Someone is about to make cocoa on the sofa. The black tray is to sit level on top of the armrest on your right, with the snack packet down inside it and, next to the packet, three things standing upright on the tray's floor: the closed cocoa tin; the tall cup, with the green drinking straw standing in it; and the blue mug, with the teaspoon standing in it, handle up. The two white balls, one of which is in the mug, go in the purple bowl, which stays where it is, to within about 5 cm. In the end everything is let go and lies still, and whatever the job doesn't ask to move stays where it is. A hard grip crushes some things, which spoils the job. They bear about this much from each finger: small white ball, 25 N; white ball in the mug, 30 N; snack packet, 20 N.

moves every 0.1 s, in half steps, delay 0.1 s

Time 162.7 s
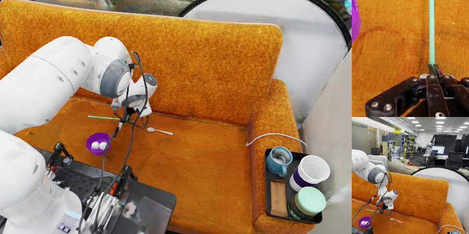C553 R427758443453588504512502599004e440606372

R606386424502494478496
R627386405500494474496
R638384396500492472496
R638384394500492472496
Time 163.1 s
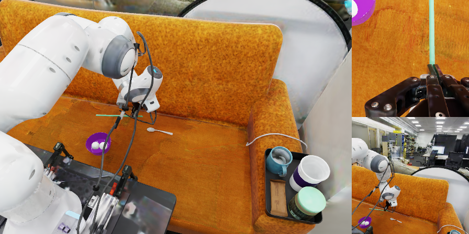C553 R443744437462592507510497599004e446588372

R634384396500492472496
R632386399500492470496
R629386403502490470496
R629386405502490470496
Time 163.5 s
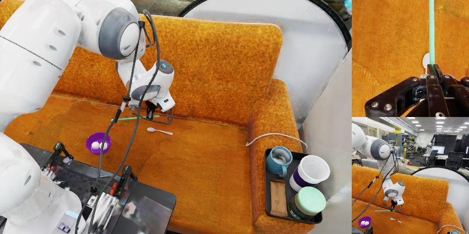C553 R465730425476597508507493600004e450570367

R629388407500490470496
R631388409500490470496
R631388413500490472496
R631390415500490472496
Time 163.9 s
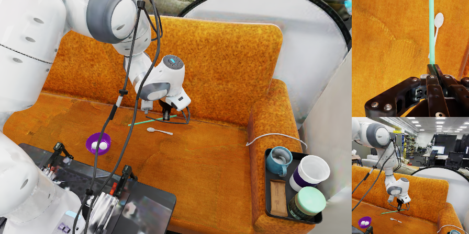C553 R489713411493599510502490599004e452555359

R630390417500490472496
R630390419500490470496
R630392421500490470496
R630392423500490470496
